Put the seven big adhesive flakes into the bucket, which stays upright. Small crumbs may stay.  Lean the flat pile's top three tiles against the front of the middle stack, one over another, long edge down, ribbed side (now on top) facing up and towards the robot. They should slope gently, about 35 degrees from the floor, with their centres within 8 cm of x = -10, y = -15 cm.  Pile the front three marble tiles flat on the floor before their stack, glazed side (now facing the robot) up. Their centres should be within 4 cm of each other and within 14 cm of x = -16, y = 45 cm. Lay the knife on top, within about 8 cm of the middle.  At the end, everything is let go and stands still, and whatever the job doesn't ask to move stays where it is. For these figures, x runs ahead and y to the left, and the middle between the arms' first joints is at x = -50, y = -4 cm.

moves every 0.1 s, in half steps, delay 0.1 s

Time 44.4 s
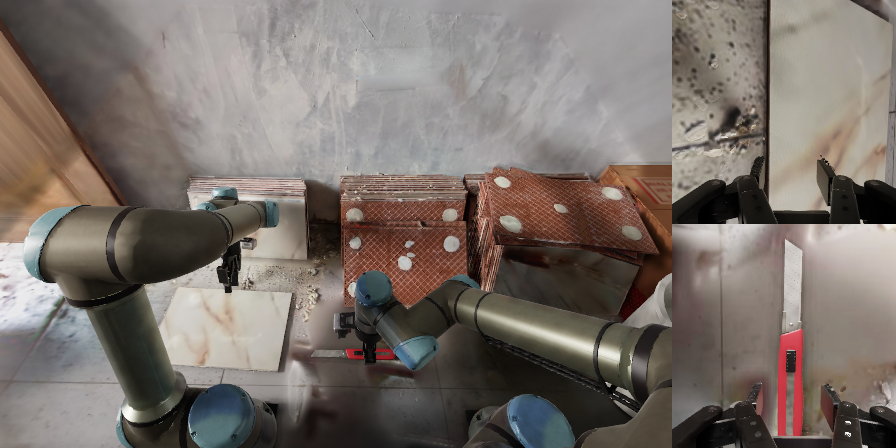C548 R517719328500600500502500600056 L409724381496583445494445417050

L501494506
hold
hold
L498486501502506499500
L495470504504510498500
L481444516513530494510
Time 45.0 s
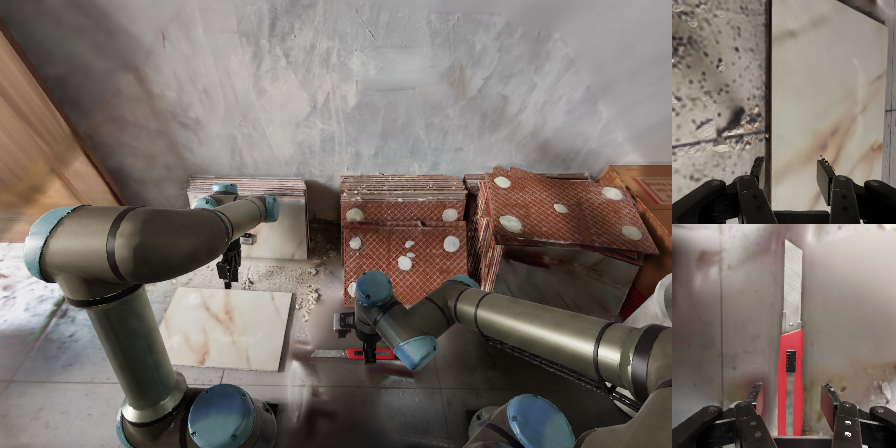C548 R517719328500600500502500600056 L409721382495584445491445417050

L467432527520544490510
L448442539529566486509
L437462544532574484500
L429476546534580483500
L431476545534578483500
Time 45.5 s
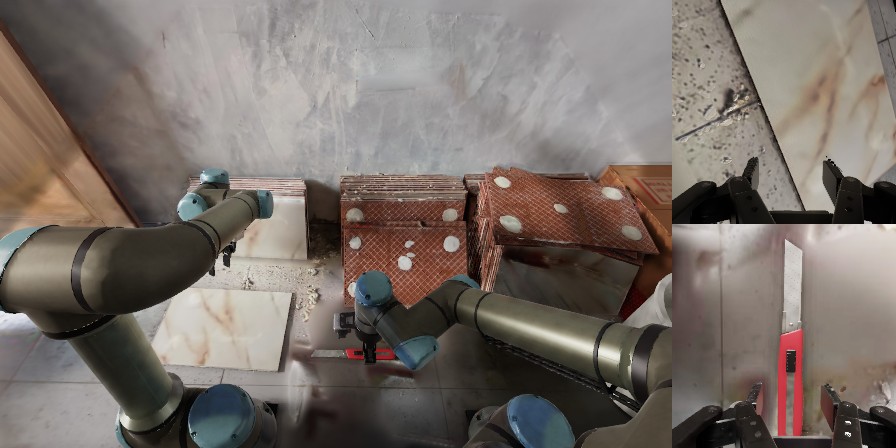C548 R517719328500600500502500600056 L398710391483594470447466423060

L432478547534578483500
L432480549534580483500
L438490555534580483500
L441498558534580483500
L447512566536578482500
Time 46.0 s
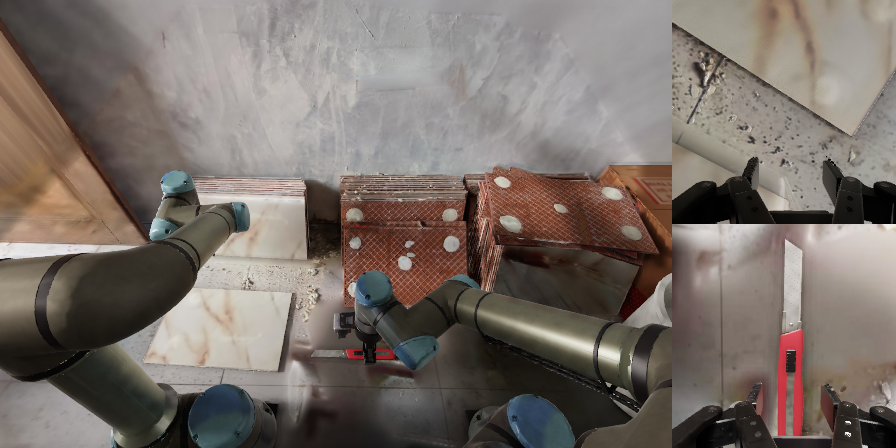C548 R517719328500600500502500600056 L383707403489599507407492465060

L449520569534580483500
L458528569532572484500
L464526567529566486500
L479526553520544490500
L490526543513530494500
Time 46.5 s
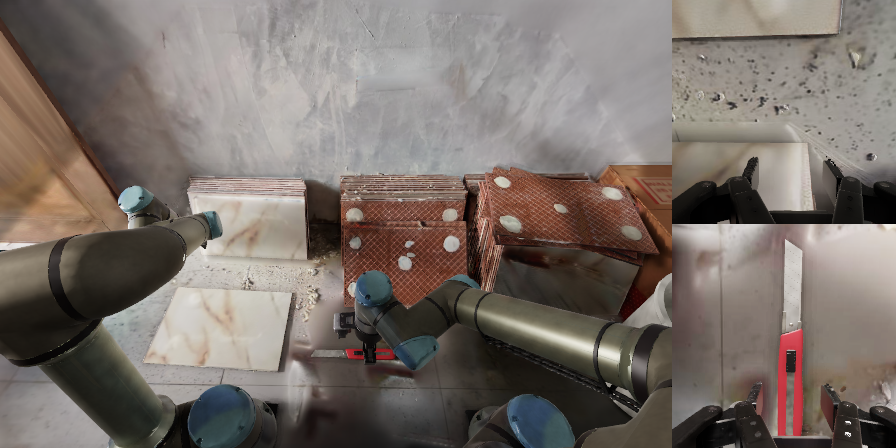C548 R517719328500600500502500600056 L374713418512595530402506519060

L497516521504510498500
L496506511
hold
hold
hold
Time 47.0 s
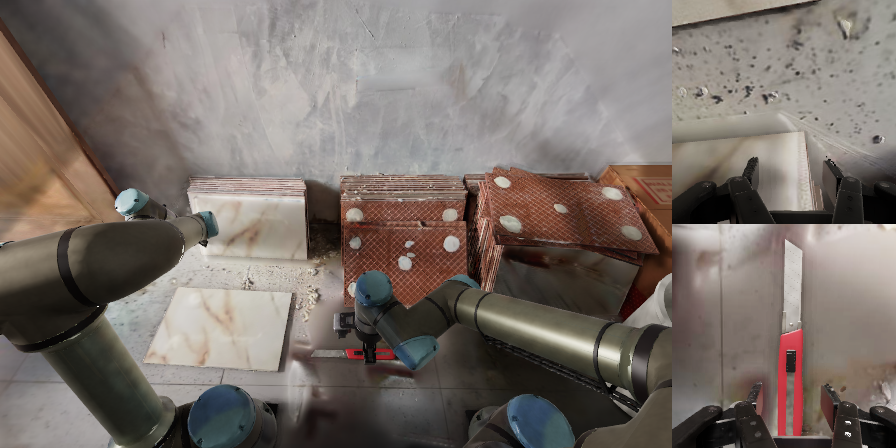C548 R517719328500600500502500600056 L374715420514594531403506523060

hold
L502508513502502499500
L504518527
L510520529
L511516523
L513508509
L513506505
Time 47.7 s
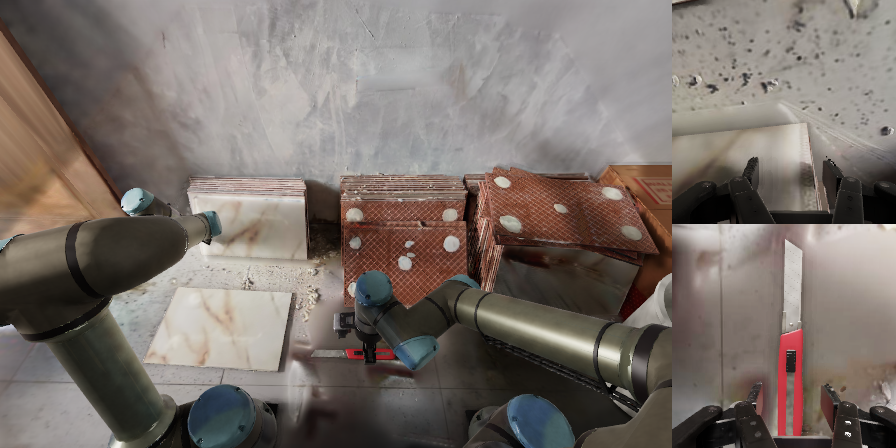C548 R517719328500600500502500600056 L376718425514594532403507524060

L515500499
L516496501
L520492499
L524492499
L529492499
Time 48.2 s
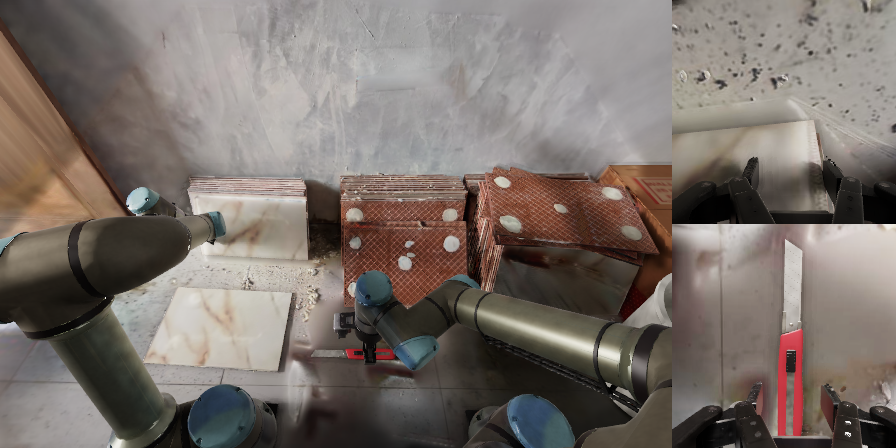C548 R517719328500600500502500600056 L380717425514594532403506524060

L527494500
L514488489
L500482478
L505472478500496500480
L514466487500492500480
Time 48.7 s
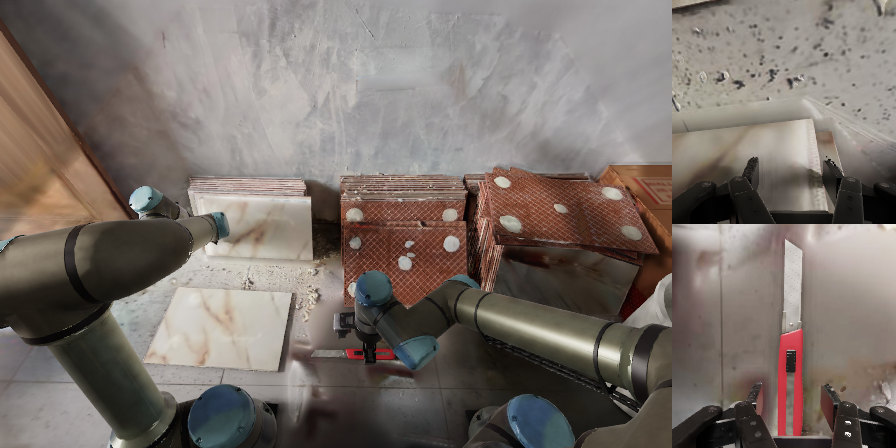C548 R517719328500600500502500600056 L382714422514594532403507524058

L542438491496480497482
L561412488494472496500
L590392489488452495500
L606390493487442495500
L616398501486430494500
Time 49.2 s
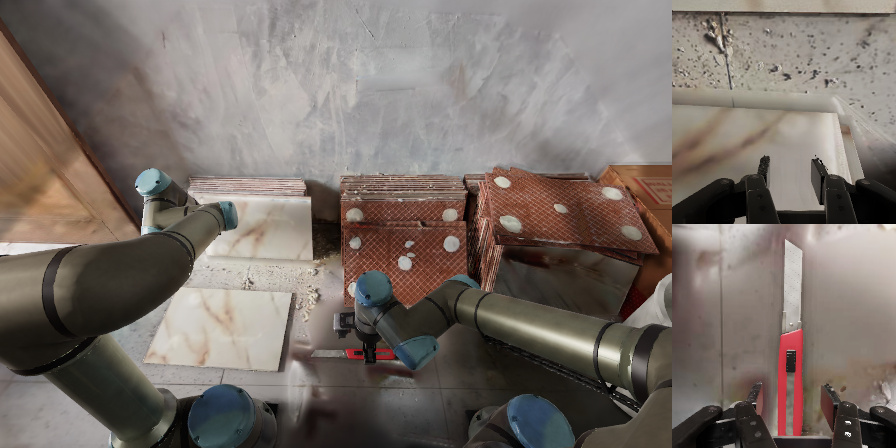C548 R517719328500600500502500600056 L398695420508595529401510495040

L616406506486428494500
L617416507485424492500
L617416507485424492500
L617418507485424492500
L618418509485426492500
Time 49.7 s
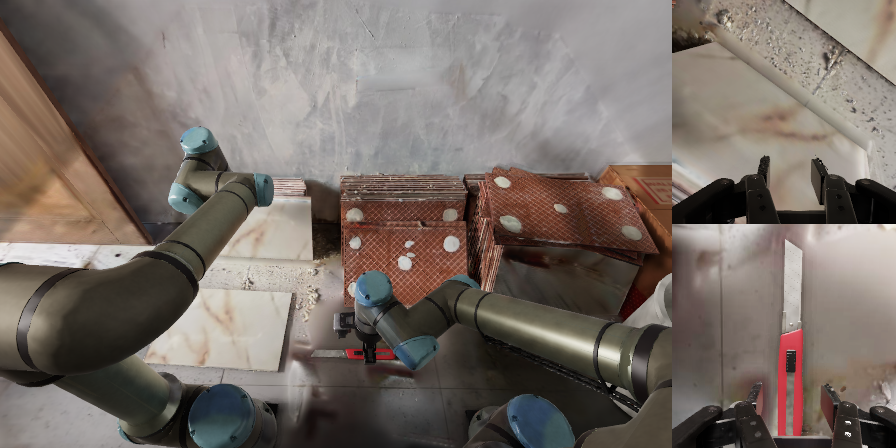C548 R517719328500600500502500600056 L425675422499598519421511440040

L624434517483426493500
L629452524483426493500
L636478536483424493500
L638492542485426492500
L633508544486438494500
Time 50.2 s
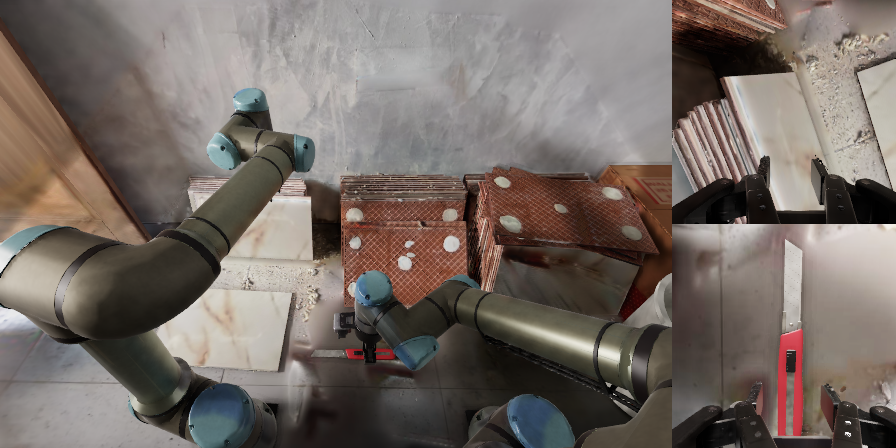C548 R517719328500600500502500600056 L454664428498600505470505405040

L624514540488450495500
L589518528494472496500
L562518517497486499500
L525512506
L512506503
